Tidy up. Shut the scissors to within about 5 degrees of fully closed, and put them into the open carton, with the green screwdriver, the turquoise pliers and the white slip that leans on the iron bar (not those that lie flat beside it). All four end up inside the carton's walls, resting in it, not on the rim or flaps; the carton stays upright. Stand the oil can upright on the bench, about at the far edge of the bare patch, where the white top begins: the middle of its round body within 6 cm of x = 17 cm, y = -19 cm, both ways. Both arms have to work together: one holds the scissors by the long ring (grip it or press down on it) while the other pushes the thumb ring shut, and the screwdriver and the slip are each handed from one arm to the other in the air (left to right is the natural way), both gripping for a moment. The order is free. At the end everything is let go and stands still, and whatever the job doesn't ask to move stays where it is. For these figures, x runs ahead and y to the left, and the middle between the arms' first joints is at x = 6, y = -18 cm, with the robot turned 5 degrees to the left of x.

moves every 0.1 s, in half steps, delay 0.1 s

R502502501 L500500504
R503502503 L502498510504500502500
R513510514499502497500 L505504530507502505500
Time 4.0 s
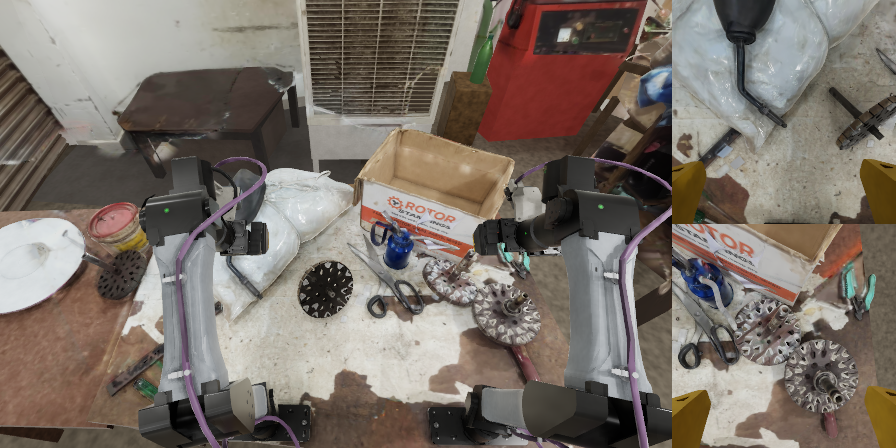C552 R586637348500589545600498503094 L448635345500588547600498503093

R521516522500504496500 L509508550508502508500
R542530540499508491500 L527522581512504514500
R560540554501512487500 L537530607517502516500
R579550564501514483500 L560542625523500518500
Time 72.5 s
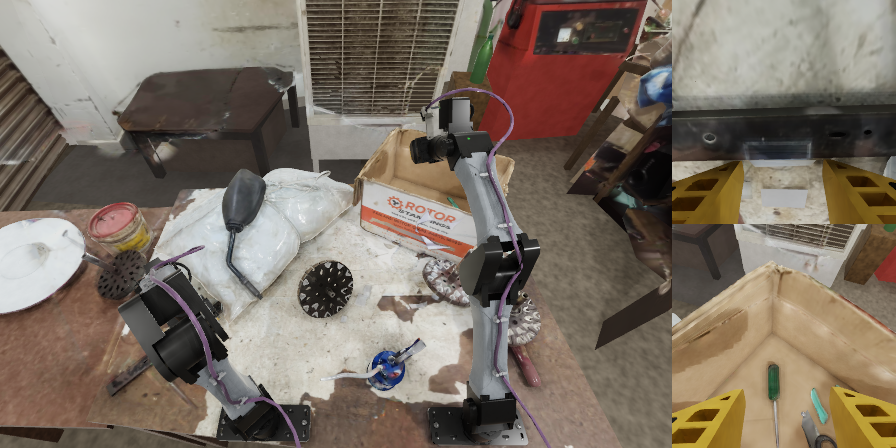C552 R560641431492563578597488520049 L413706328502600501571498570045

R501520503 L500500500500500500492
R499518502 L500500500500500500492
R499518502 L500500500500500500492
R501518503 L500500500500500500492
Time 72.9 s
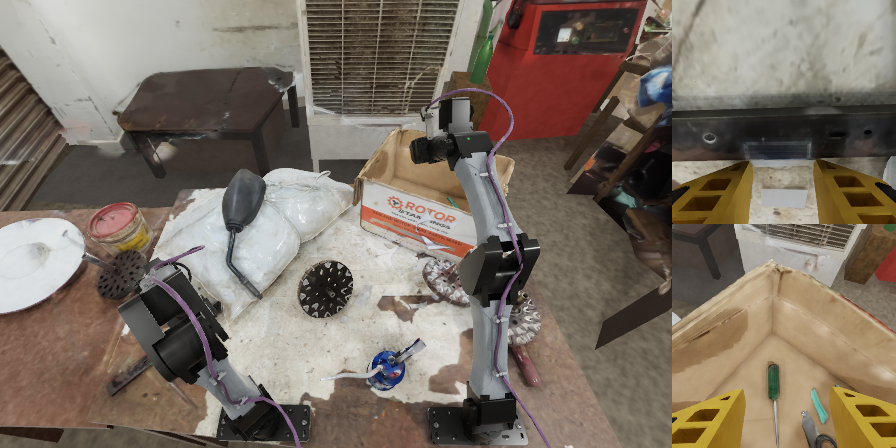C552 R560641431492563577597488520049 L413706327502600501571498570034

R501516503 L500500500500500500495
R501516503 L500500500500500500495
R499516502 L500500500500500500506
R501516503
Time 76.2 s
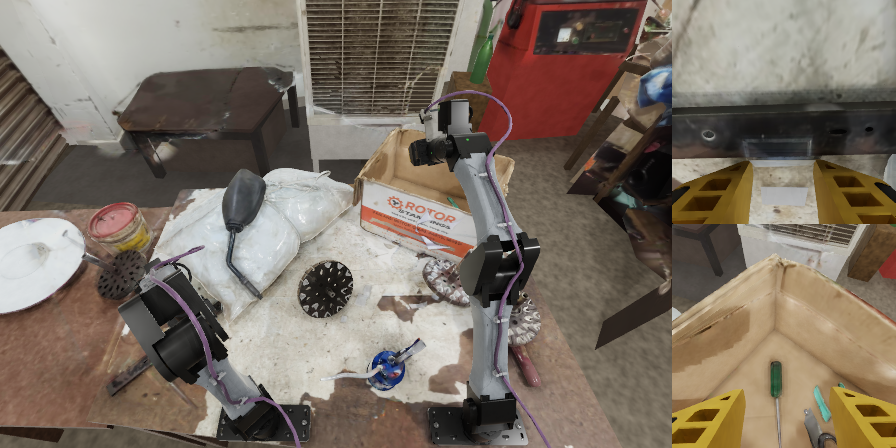C552 R559643430490565576597490522049 L414706327504600499571498570034

R478472430490474528500 L507370518514512508500
R473466415489470532500 L519352528523522512500
R468464406489468537505 L546350541535542515500
R462470401486466538505 L568352555545560517500
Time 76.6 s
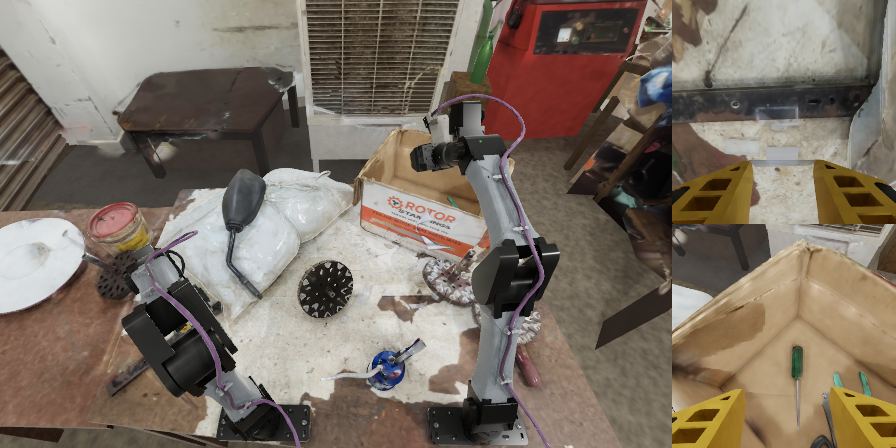C552 R557640420475566571595502532050 L414691329499600505574498568034

R458478395483466541500 L591356562553576518500
R457482392482466542500 L601354564560584521500
R457484386479466543500 L607364571563590520500
R458480384479466543500 L613372576563594520500
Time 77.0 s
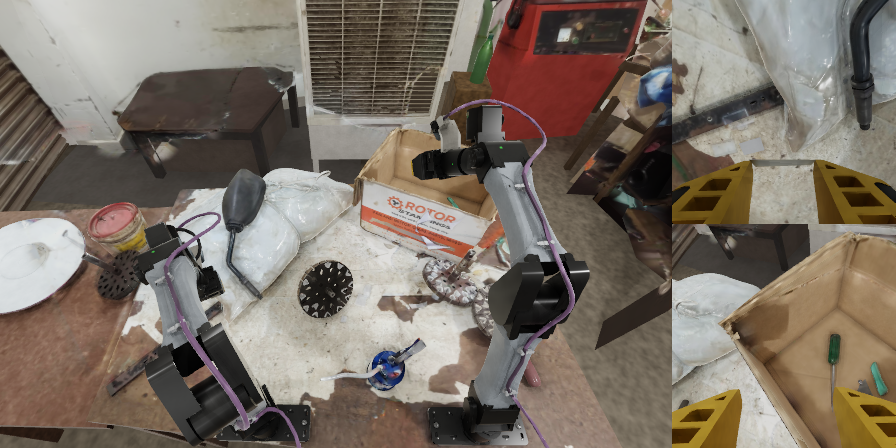C552 R552635406454562563587519545053 L425673337495595529592493538034

R459476381479466545505 L617390587560598517500
R459476376479466545505 L620394601563600516500
R461478373478466547500 L624396613566602513500
R461476371477468549500 L629392620571604511500
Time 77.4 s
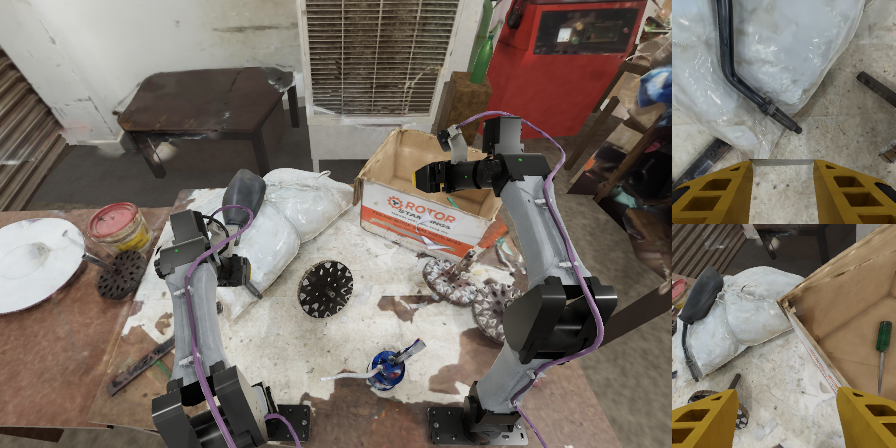C552 R547630390435555553575536555058 L442664347510587548599493492034

R463474371477468549500 L640394616575606508500
R464472370476468551500 L649400609574608505500
R466474379477470549500 L662400590576608504500
R468476386477470549500 L667392577580608501500
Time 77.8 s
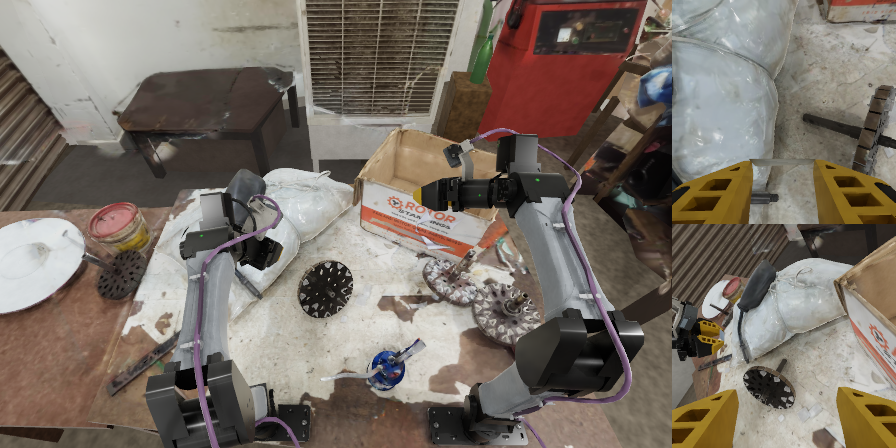C552 R543626372419543541559551562058 L462657361536575556583501445034

R466488416477474540500 L674388556586606497500
R463500439475478533500 L676384542587606494500
R460516472475484522500 L676388520588602492500
R457524493476488516500 L674386504588600487500
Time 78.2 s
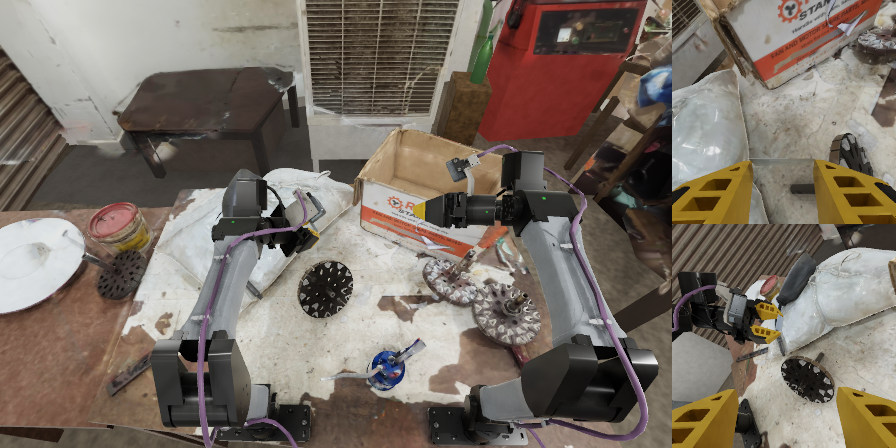C552 R540623361411532532546561565058 L483652369561561550553516417034

R455522505482490512500 L657392488584592486500
R458524512483492508500 L639396479580584482500
R468526515484496506500 L604408479568566483500
R476526516483498504500 L580418480557552483500
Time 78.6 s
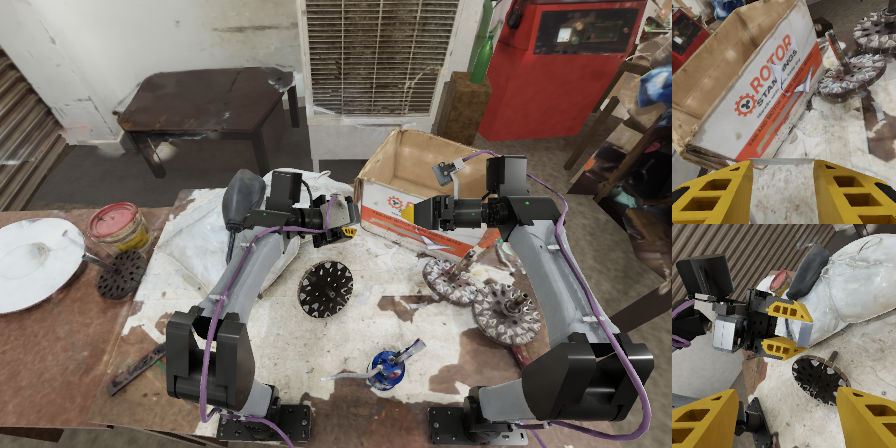C552 R534626360408530527540565564058 L508645370583545533515540410034

R485530515483500504500 L551428487545536486500
R491530516484500502500 L534434491536526487500
R493530512482500501500 L524440495531520489500
R493528510482500501500 L519446497526516489500
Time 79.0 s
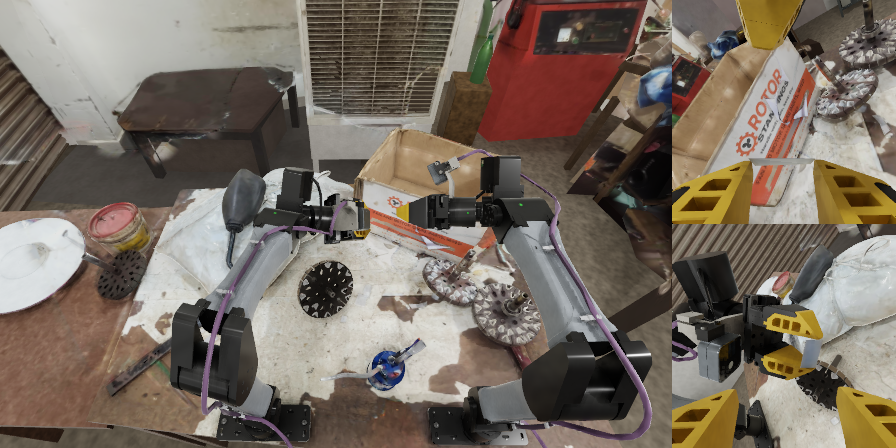C552 R531625361408529526539566565058 L516642368589538524501552415034

R493530510482498501500 L517448496524514490500
R493528510483498499500 L517450496521512492500
R494530508483498499500 L517452496521512492500
R494528508482498501500 L515452495521512492500
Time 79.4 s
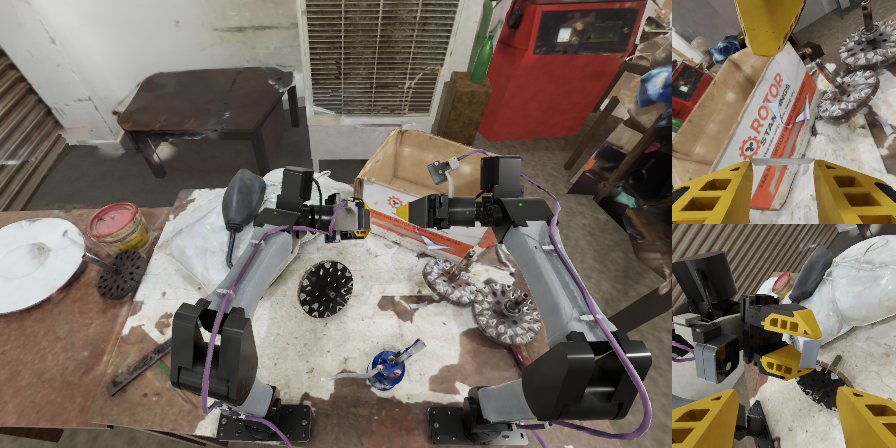C552 R531626361408529526539566564058 L517641368590536524500554416034

R494526508485498500500 L515452495520512493500
R494526508485498500500 L515452495520512493500
R494526508485498500500 L515452495518512493500
R494526508485498500500 L515454495518512493500
